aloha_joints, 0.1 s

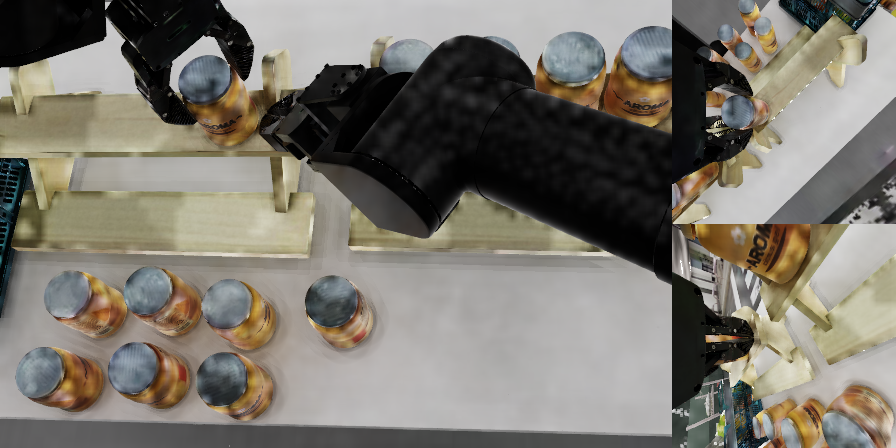R joints -67 -29 90 -80 113 -26 1, 551 20 153, 43 57 -70, -80 60 0, 0. L joints -95 8 -127 -48 -160 11 62, 566 82 196, 0 0 -100, 69 -73 0, 64. Camera 158 -192 853, 35 19 -92, 4 -98 -19
[-1.664, 0.133, -2.219, -0.840, -2.798, 0.186, 1.082, 0.66, -1.168, -0.514, 1.573, -1.396, 1.967, -0.447, 0.022, 0.00]

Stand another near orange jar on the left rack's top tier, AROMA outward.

[-1.654, 0.129, -2.221, -0.828, -2.801, 0.189, 1.076, 0.53, -1.167, -0.509, 1.580, -1.390, 1.968, -0.457, 0.019, 0.00]
